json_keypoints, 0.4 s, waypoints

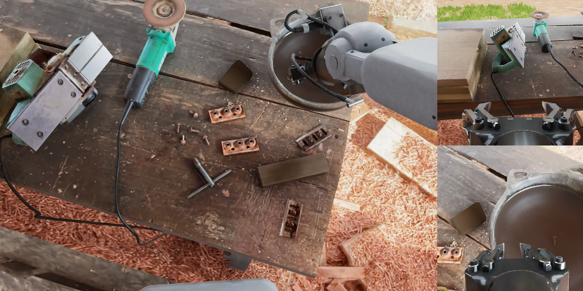R 601 -234 101, 45 13 -89, 24 -97 -2, 27. L 300 442 145, 75 -31 -59, -40 -92 -1, 88. Camera 112 -33 861, 40 -2 -92, -6 -100 0
{"right": {"points": [547.5, -249.5, 207.6, 595.5, -211.6, 101.7, 606.8, -257.4, 100.9]}, "left": {"points": [209.9, 479.3, 215.2, 278.3, 392.2, 144.2, 321.0, 491.1, 145.8]}}

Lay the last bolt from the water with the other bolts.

{"right": {"points": [610.4, -336.4, 159.5, 646.0, -305.8, 46.5, 654.5, -353.5, 46.6]}}
